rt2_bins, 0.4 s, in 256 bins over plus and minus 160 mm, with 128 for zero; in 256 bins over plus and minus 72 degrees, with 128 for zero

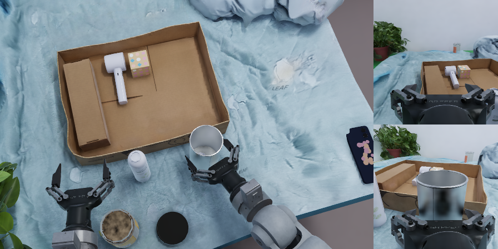R 417 -85 71, 91 27 -32, 28 -96 0, 102. L 424 208 179, 95 -17 -25, -17 -98 1, 102. Camera 93 53 1023, 38 -11 -92, -29 -96 0

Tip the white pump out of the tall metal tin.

0 128 129 128 128 128 128 99 128 128 128 128 128 128 0
